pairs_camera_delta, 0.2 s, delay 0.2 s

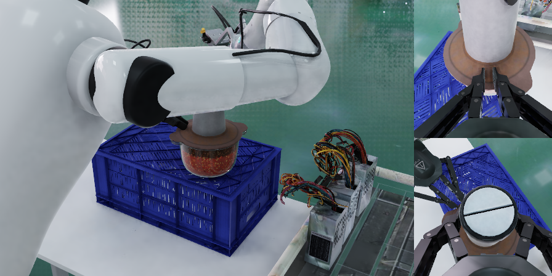R 1 -114 1357, -35 33 88, 87 -24 44, 75. L -66 -37 1408, 81 56 15, -18 48 -86, 13. Camera 978, 0 -87 -49

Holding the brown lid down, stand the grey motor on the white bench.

R: position x=+6 y=-26 z=-17 rotation rx=-0.2 ry=+0.6 rz=+0.1 grip=-17 | L: position x=-3 y=+7 z=+2 rotation rx=-0.2 ry=-0.3 rz=+0.6 grip=-1
